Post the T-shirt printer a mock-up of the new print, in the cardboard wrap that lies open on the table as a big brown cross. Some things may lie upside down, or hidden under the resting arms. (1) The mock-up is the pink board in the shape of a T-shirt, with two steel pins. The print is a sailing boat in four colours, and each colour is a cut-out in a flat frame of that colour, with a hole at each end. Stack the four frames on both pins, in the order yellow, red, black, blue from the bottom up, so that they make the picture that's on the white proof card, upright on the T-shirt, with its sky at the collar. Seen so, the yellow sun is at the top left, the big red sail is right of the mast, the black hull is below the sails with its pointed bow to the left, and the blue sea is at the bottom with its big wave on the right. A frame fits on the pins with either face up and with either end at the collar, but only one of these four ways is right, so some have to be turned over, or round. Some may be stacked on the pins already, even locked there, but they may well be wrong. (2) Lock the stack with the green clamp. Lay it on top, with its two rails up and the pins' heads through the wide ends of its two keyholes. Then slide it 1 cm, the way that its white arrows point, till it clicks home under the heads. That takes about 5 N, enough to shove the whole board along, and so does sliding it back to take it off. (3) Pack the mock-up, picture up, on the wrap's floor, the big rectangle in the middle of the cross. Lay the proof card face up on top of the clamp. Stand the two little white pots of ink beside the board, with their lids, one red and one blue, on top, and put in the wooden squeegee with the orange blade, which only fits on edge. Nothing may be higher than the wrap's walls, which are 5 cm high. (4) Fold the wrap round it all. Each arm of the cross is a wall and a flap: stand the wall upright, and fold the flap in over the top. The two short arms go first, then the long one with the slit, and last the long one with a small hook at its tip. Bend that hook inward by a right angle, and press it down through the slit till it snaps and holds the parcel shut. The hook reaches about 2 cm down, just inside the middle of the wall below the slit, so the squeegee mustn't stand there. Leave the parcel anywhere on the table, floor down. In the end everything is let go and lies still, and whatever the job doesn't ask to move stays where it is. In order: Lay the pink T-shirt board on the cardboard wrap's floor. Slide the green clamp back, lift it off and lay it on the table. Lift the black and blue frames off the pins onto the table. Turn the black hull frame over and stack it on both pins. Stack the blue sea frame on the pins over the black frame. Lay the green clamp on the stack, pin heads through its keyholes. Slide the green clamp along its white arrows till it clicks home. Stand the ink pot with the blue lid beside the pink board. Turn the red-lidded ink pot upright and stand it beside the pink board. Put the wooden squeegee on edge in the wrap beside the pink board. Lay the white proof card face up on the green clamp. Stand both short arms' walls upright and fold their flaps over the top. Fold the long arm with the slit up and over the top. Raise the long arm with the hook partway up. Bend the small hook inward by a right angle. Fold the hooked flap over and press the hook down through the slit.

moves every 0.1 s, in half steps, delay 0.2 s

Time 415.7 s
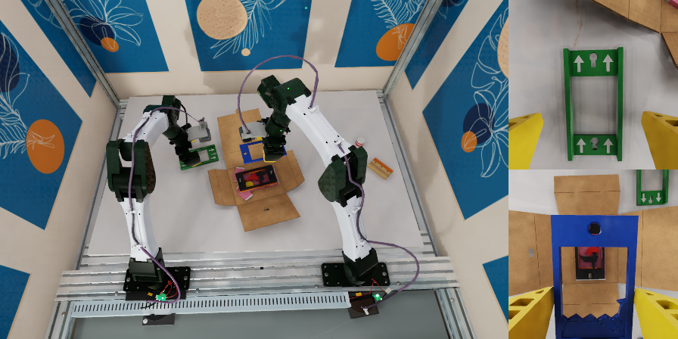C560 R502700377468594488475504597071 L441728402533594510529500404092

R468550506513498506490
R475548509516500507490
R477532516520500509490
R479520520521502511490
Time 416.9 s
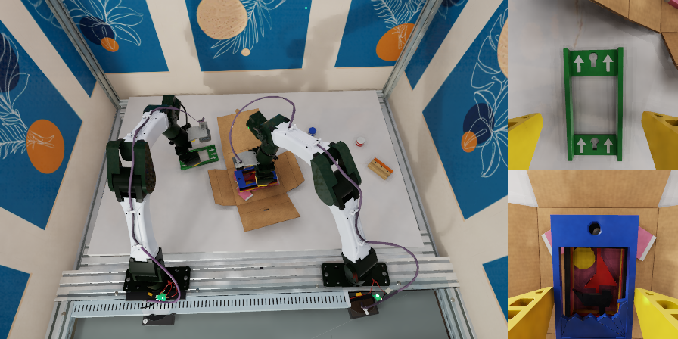C560 R496728375468594488472503596071 L441728402533594510529500404092

R494490506509500504490
R493492504508500505490
R493484507508500505490
R493480507508500505490
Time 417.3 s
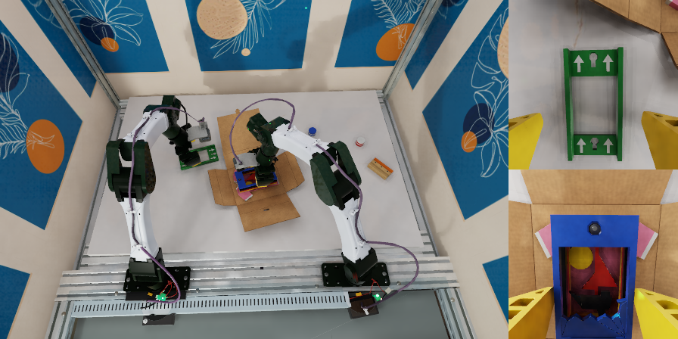C560 R497731375468594489473502596071 L441728402533594510529500404092

R493476507507500503490
R493478504507500503490
R493478504507500503490
R493476504507500503490
R493478504507500503490
R493478504507500503490
R493478504507500503490
R495480503
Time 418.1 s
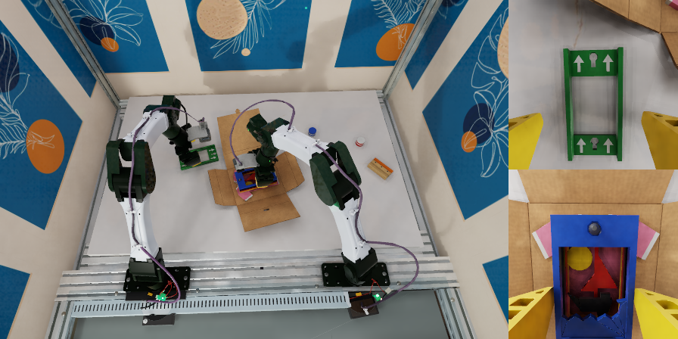C560 R497731375469594489472502596071 L441728402533594510529500404092

R498484504
R499492503
hold
hold
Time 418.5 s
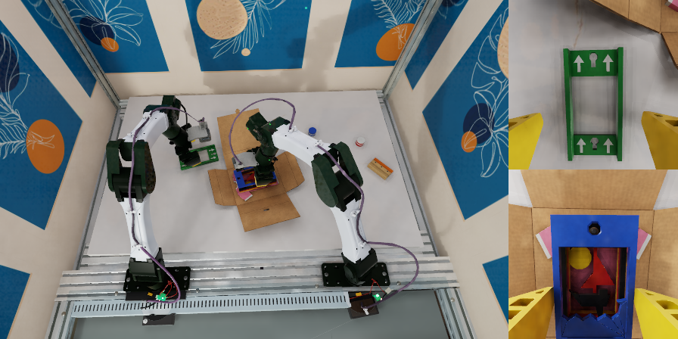C560 R496728376467594491472499596071 L441728402533594510529500404092

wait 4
R503506501
R503510501
R503516501
R504522500
R505524497
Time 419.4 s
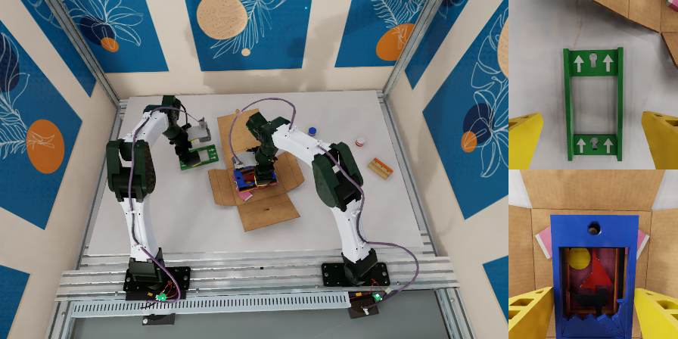C560 R496728376467594492472498596071 L441728402533594510529500404092

R505530497
R505534497
R504532500
R503526501
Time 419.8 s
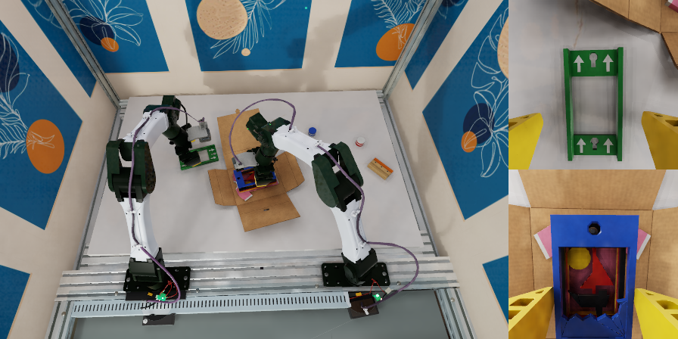C560 R496729376467594492472499596071 L441728402533594510529500404092

R503522501
R503522501
R504522500
R503520498
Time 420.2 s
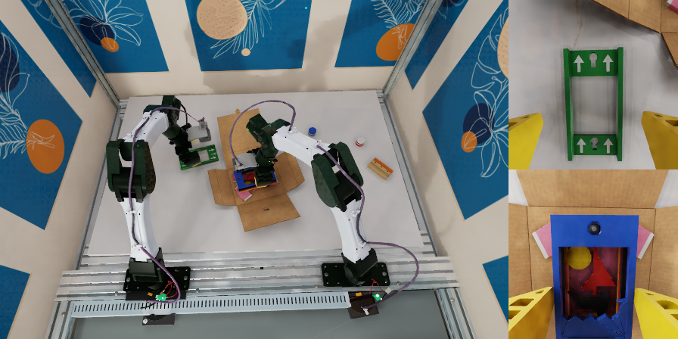C560 R496730376467594492472498596071 L441728402533594510529500404092

R501516497
R502512496
R502512496
R502510496
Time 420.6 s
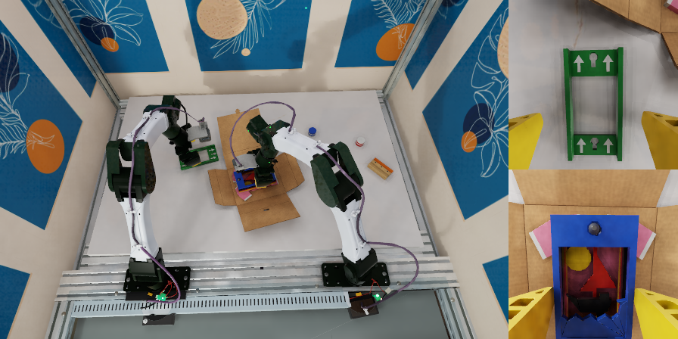C560 R496731376467594493472498596071 L441728402533594510529500404092

R502510496
R502508496
R502506496
R501506494
R502504496
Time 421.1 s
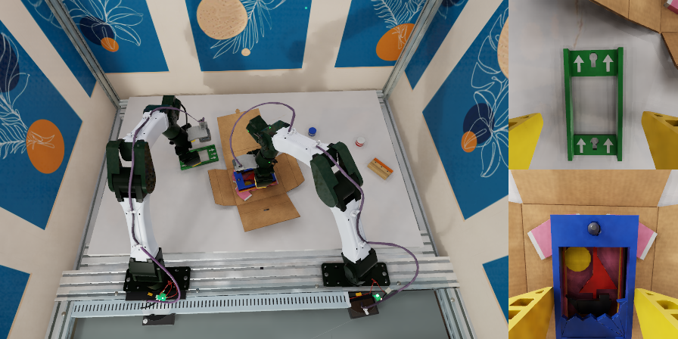C560 R496732376467594493472498596071 L441728402533594510529500404092

hold
hold
R499500498499500498517
R499500498499500498517
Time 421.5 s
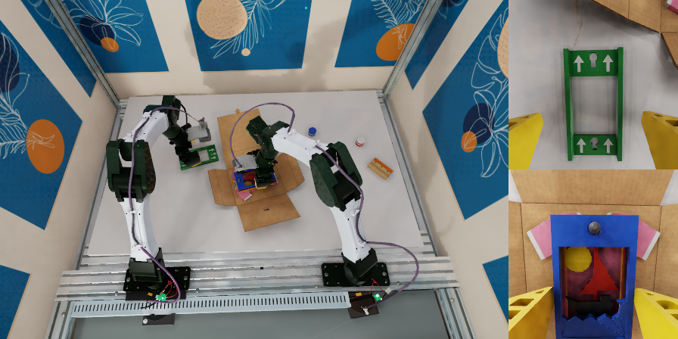C560 R496732376467594492472498596071 L441728402533594510529500404092

R500498500499500498512
R501496502
R501494502
R500494500
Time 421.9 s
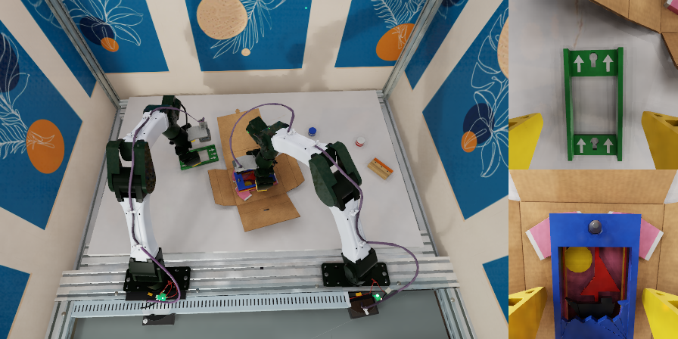C560 R496733376467594492472499596087 L441728402533594510529500404092

R500468500
R498444501
R499422503
R503412501
R535428500503514501500
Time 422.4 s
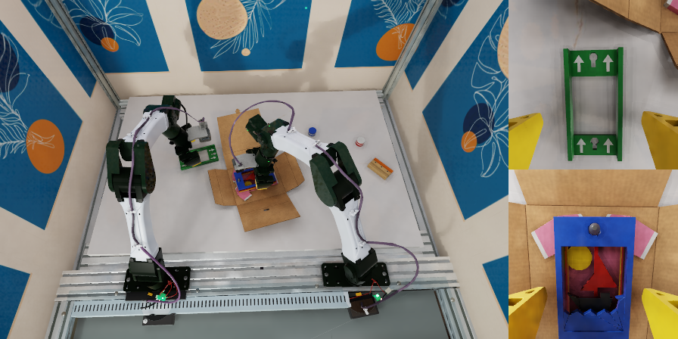C560 R495728376467594492472499596087 L441728402533594510529500404092

R565444502506526499500
R574456501509528499500
R583452517514536500500
R584452526522540501500
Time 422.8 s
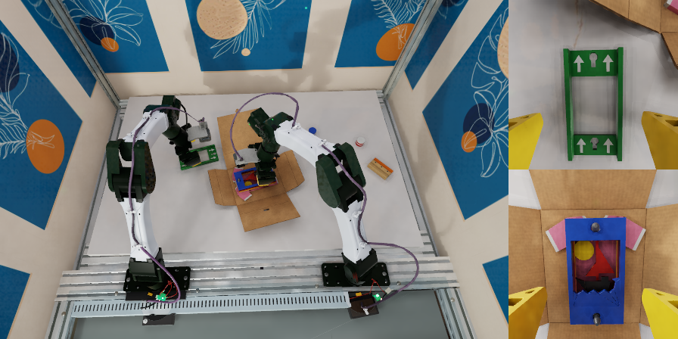C560 R501722375468595491479502598087 L441728402533594510529500404092

R568460526522534501500
R569460528523536502500
R574460532525538503500
R566464527522534501500
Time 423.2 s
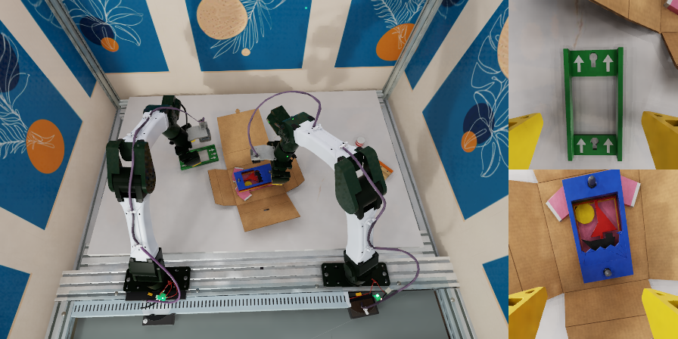C560 R512719375469595499493499600087 L441728402533594510529500404092

R571458531524536501500
R574458532526538500500
R569464523523534500500
R573460527525538499500
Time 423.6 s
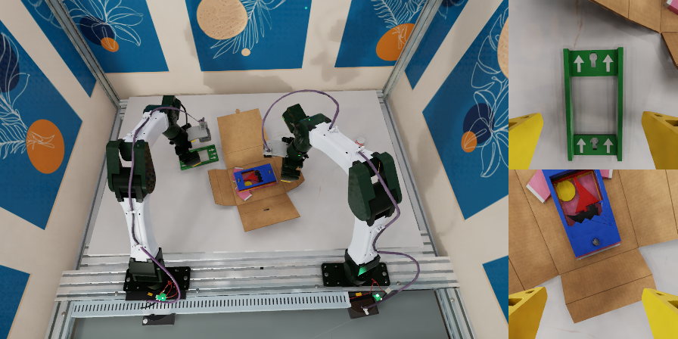C560 R524716378470595510511493599087 L441728402533594510529500404092

R577460530526540500500
R568464526523534500500
R573462527523536500500
R569462528525534499500
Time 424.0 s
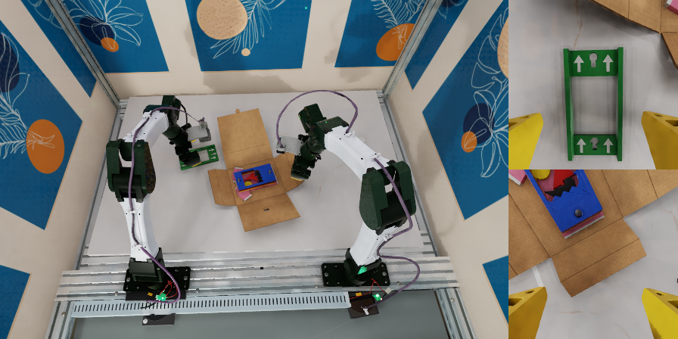C560 R535713379473594519528488595087 L441728402533594510529500404092

R570466525523534500500
R551468522522526498500
R541468521521522499500
R538470519521520499500
